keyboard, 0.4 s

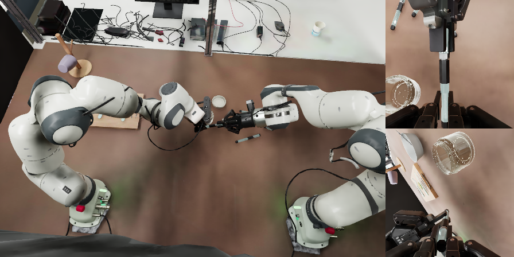R 143 1002 498, -89 46 6, 35 76 -55, 14. L 67 1032 500, 45 89 -3, -6 0 -100, 12. Camera 1168, 1 90 43, 100 -1 0

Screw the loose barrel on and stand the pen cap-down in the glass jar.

R> k24 e12 j2 x14 L> a1 f1 w1 x12
